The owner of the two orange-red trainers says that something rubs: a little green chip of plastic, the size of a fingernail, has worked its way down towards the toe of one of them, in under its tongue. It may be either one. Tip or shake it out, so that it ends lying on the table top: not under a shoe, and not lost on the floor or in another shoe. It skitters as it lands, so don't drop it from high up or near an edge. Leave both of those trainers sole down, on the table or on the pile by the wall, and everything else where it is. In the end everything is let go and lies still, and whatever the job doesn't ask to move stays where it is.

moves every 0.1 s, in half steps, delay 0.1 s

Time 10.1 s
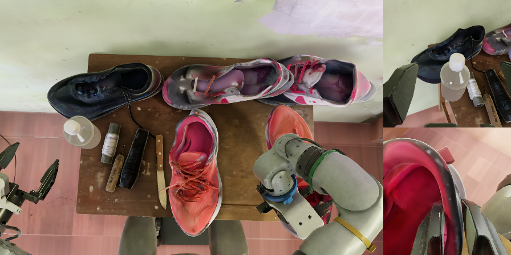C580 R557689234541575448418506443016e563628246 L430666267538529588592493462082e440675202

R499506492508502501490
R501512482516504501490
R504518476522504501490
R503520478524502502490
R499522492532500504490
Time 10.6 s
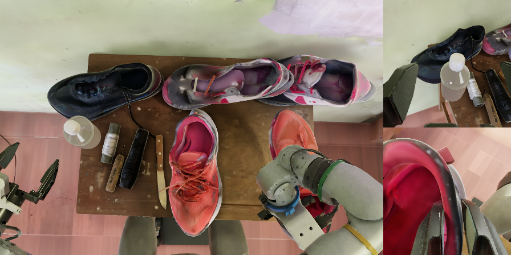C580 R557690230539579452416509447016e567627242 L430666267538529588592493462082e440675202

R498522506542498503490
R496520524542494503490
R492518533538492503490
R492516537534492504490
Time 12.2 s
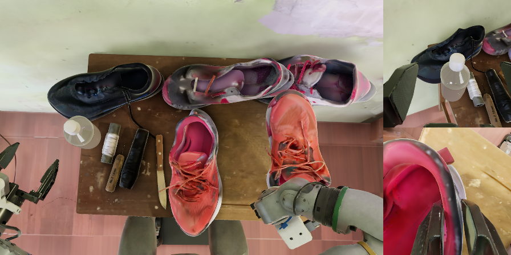C580 R554698246534594510418534454016e572629235 L430666267538529588592493462082e440675202

R489502543526496504490
R492500531518498503490
R490500529520498503490
R490500533522500505490
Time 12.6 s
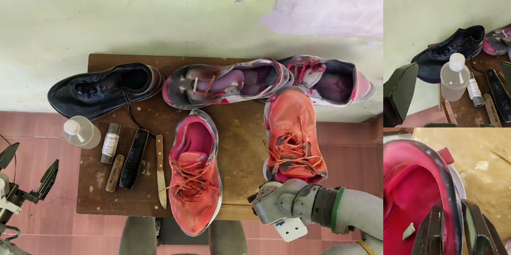C580 R552699251532593520418538457016e572630235 L430666267538529588592493462082e440675202

R487498541528498506490
R487496541528498506490
R485498539527500508490
R484496537527500510490
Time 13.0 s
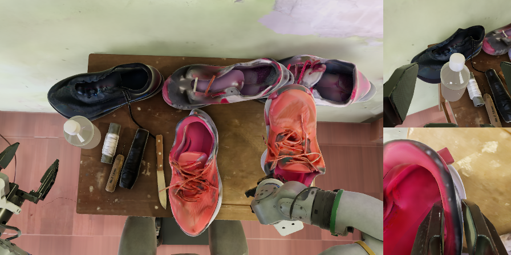C580 R551699256530590531417540462016e573631234 L430666267538529588592493462082e440675202

R484496537527500510490
R486494535525500508490
R488494531520500507490
R488494529519502509490
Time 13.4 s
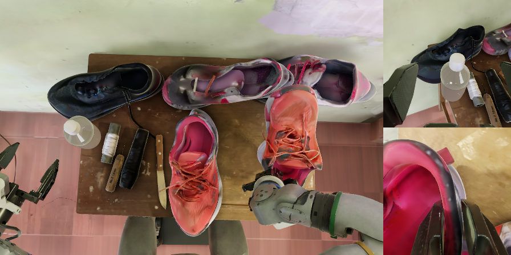C580 R549700260525588541415540467016e573633234 L430666267538529588592493462082e440675202

R490494527519502509490
R490494527519502509490
R490492527519502509490
R490492525517502509490
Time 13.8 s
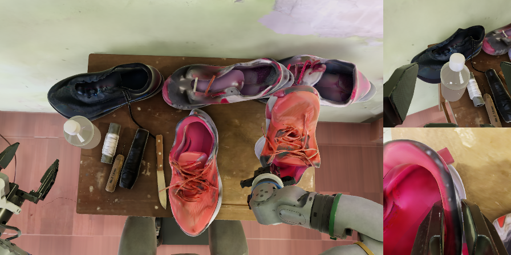C580 R547700263522586547413539471016e573634233 L430666267538529588592493462082e440675202

R490492523517502509490
R490494523515502507490
R491494521512500505490
R491494519513500507490
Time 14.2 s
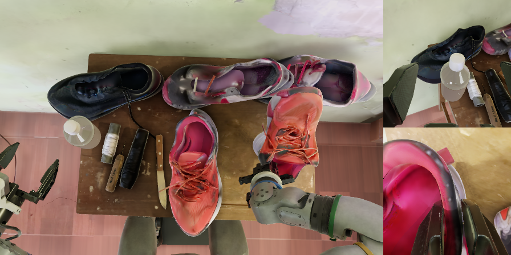C580 R546700265520584551411537474016e573635233 L430666267538529588592493462082e440675202

R491494519515502509490
R491492519515502509490
R492490523515502509490
R489490521515502511490
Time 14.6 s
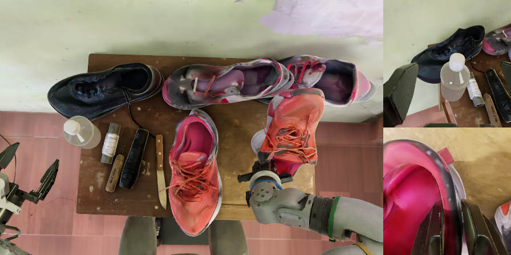C580 R545700267516582554409534476016e573636232 L430666267538529588592493462082e440675202

R491492521515502511490
R489492521515502511490
R492490523515502509490
R493490518513502507490
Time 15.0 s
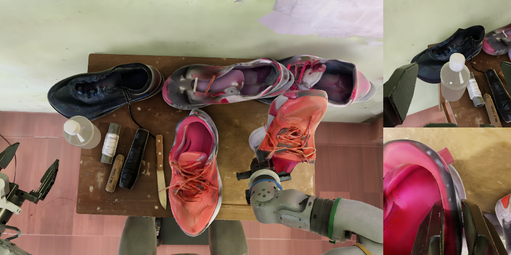C580 R544700268513581557407530479016e574636232 L430666267538529588592493462082e440675202

R493490513510500505490
R495492510508500503490
R495492510506498502490
R495492510506498502490
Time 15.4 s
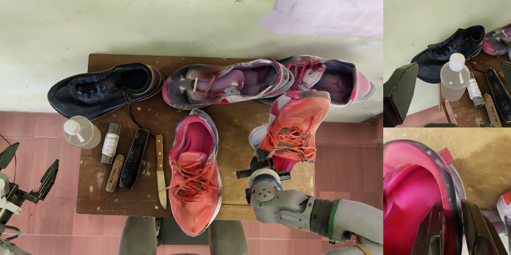C580 R544700269512580559406529481016e574637231 L430666267538529588592493462082e440675202

R496494506
R496494504
hold
hold
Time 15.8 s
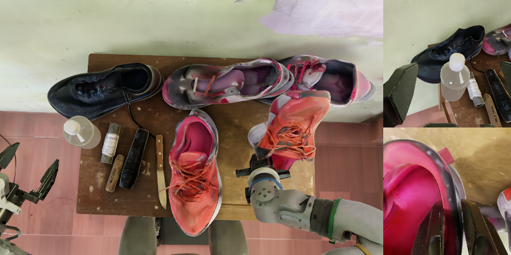C580 R543699270511579561406529480016e574637231 L430666267538529588592493462082e440675202

hold
hold
R492504505501506516490
R483506509502510530490
R479506513505514540490
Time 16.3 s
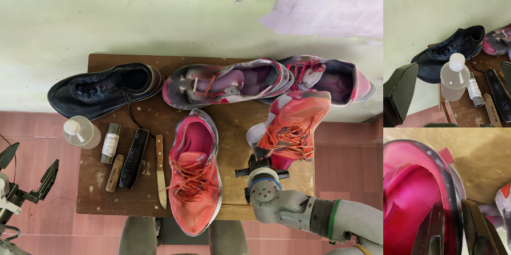C580 R541700270506579561404521482016e574637231 L430666267538529588592493462082e440675202

R479502517505516542490
R479498517507516546490
R481498517509514545490
R483496517511512545490
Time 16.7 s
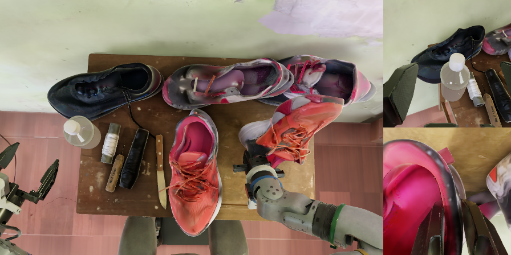C580 R537701272493578563400499490016e575639228 L430666267538529588592493462082e440675202

R483494519513512543490
R483490521515510543490
R485490521517510545490
R487488519521508545490
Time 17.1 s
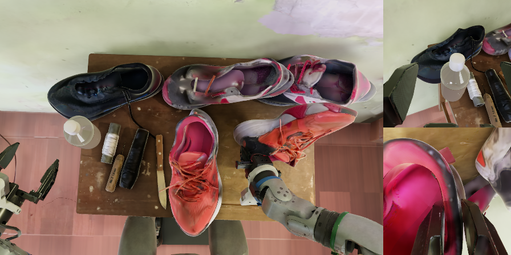C580 R535701274479569569403474496016e576641225 L430666267538529588592493462082e440675202

R491486517523508543490
R495484514527506540490
R499484512531506538490
R503484508534506536490
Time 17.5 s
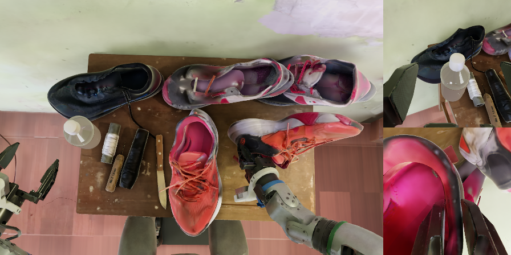C580 R533700276466554577413452495016e576646221 L430666267538529588592493462082e440675202

R508482505536506534490
R510478501540502529490
R512474499544502525490
R512470495547500519490e480544465
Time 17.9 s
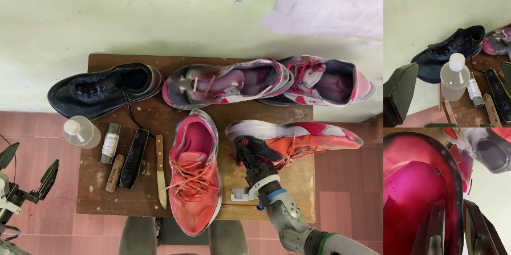C580 R533698276460530587424437486016e573653216 L430666267538529588592493462082e440675202

R511468491549500515490
R511464489549498509490
R507460487552496504490
R507462482550498501490
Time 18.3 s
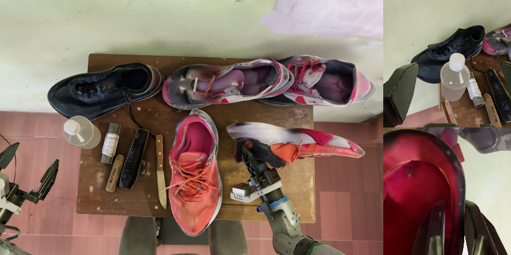C580 R534694275459501591430436469015e569661211 L430666267538529588592493462082e440675202

R505466478548500499490
R500466474548500495490
R496468470548498493490
R499480478532498492490
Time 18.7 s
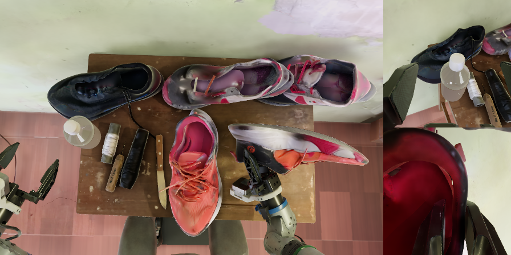C580 R534687272459475588430447452015e563667209 L430666267538529588592493462082e440675202

R501492486516500495490
R499500490
R497500490
R497500490
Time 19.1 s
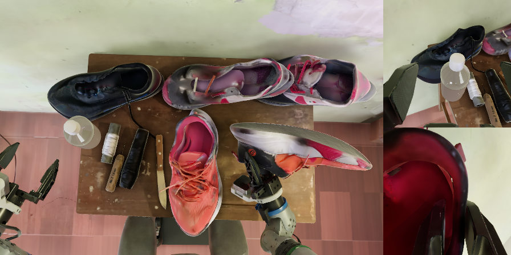C580 R534686271458467585428454447015e561669208 L430666267538529588592493462082e440675202

R497502492
R498500494
R496502496
R496502496
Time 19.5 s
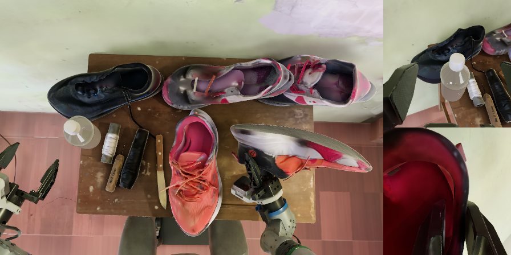C580 R534685270458467585428455447015e561669208 L430666267538529588592493462082e440675202

hold
hold
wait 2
R507492512510506497490
R513484521518514495490
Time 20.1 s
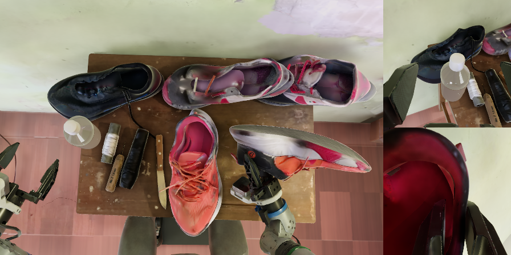C580 R534686270458466584429455446015e560669208 L430666267538529588592493462082e440675202

R509478517527514490490
R501476508531512486490
R496482498527508486490
R500488496521508489490
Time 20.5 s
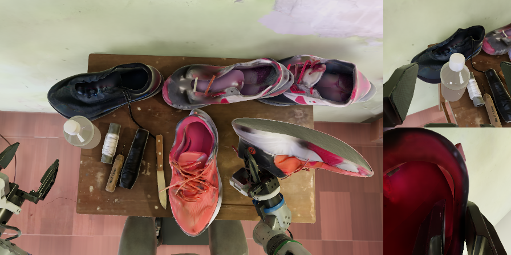C580 R533682272461456581424467445015e556672210 L430666267538529588592493462082e440675202

R504492494517508491490
R502492494515506491490
R502494494513508491490
R500496494514510493490
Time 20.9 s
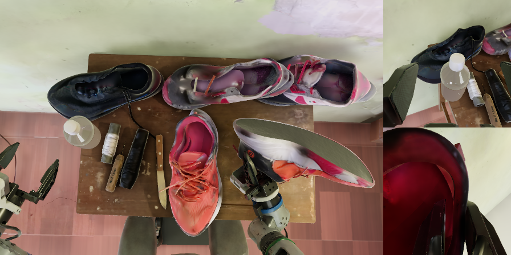C580 R533681270461449577420477445015e552674211 L430666267538529588592493462082e440675202

R500496494514512495490
R502498494514512495490
R504498496508508495490
Re485504493
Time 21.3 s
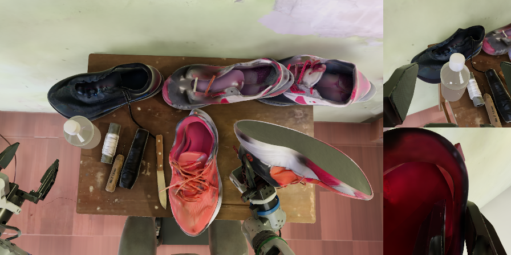C580 R532680268464444575416484448015e548675211 L430666267538529588592493462082e440675202

Re491502493
hold
R498500504
R496500502
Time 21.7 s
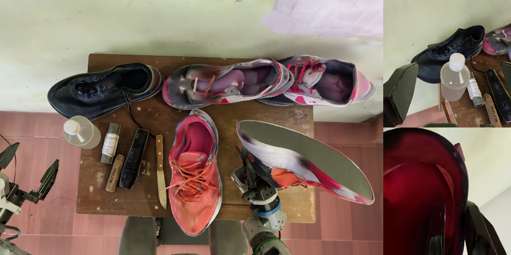C580 R533680268465444575415486450015e547676210 L430666267538529588592493462082e440675202

R498500502
hold
hold
hold
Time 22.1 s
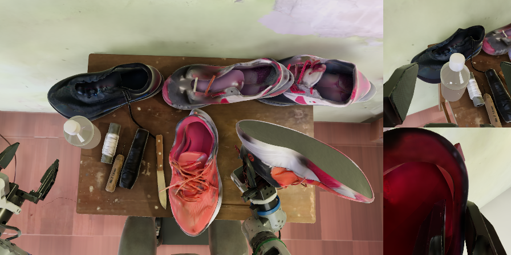C580 R533680269465444575415485449015e547676210 L430666267538529588592493462082e440675202

hold
hold
hold
R512498501498504506490
R524496502495506512490
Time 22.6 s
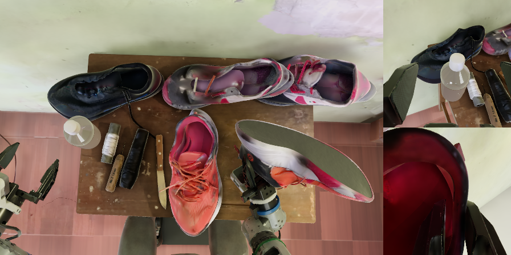C580 R533680269465444575415485449015e547676210 L430666267538529588592493462082e440675202

R534494504493508518490
R538492503493510518490
R526494502495506516490
R528494502493508517490
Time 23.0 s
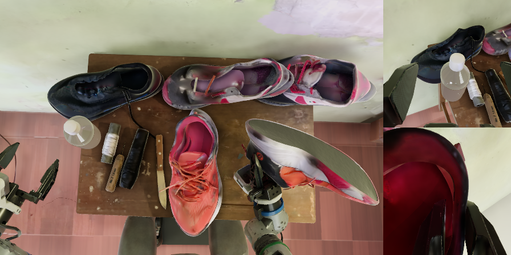C580 R538679269473444578415475454015e549675208 L430666267538529588592493462082e440675202

R532496504491508519490
R536496504491508519490
R534496504491508521490
R534496504491510521490e507496480
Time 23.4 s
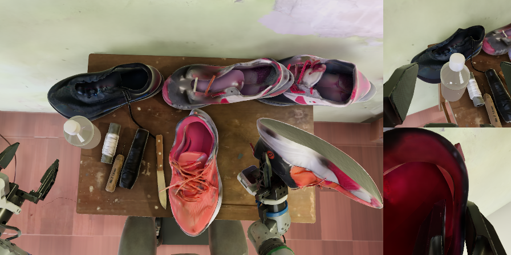C580 R543678270483445582416464459015e551674205 L430666267538529588592493462082e440675202

R536494504491510521490
R536492504493510518490
R532490502495508516490
R532492502493508518490
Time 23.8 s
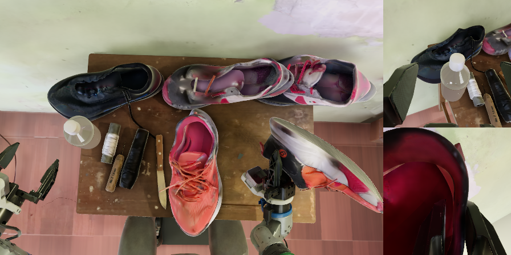C580 R549678270495449586419451466015e553673202 L430666267538529588592493462082e440675202

R536494502491510521490
R538494503490510523490
R530494502491508519490
R530494502491508519490
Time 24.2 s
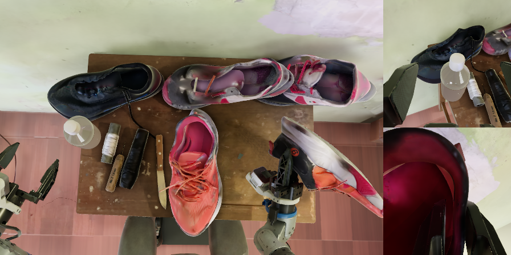C580 R555677271506454589425440474015e555671200 L430666267538529588592493462082e440675202

R532496502491510521490
R536496502490512523490
R528496500493508517490
R528494500493508517490
